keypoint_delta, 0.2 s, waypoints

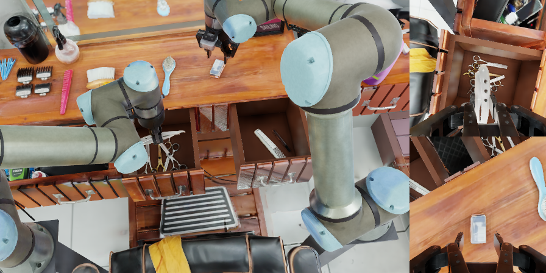R 21 1058 821, 1 100 0, -93 1 38, 54. L -166 1067 535, 0 100 0, -28 0 96, 26. Camera 1334, -2 89 45, 100 2 0

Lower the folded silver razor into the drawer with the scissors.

R500500499504500500496500502 L500532499507500476492500524
